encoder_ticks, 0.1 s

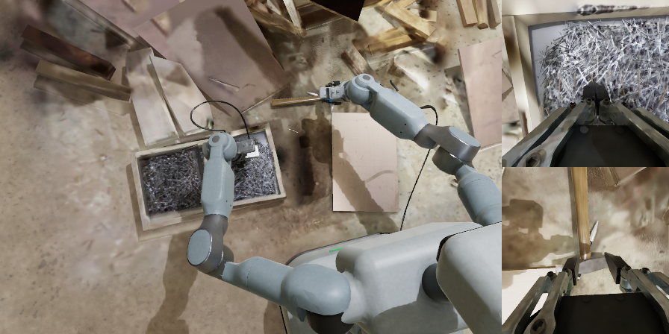R joints -16 76 -33 42 -17 -24 -42, 636 -116 69, 33 12 -94, 94 -17 31, 43. L joints 29 -46 23 -66 14 5 67, 452 276 91, -3 -26 -97, -100 7 1, 1. Camera 200 331 1525, 15 -4 -99, -26 -97 0
1864,2911,1677,2531,1860,1770,1576,43,2381,1524,2307,1292,2208,2110,2805,1

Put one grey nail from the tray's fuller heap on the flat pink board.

1864,2911,1677,2531,1860,1770,1576,42,2377,1552,2295,1239,2195,2135,2830,0
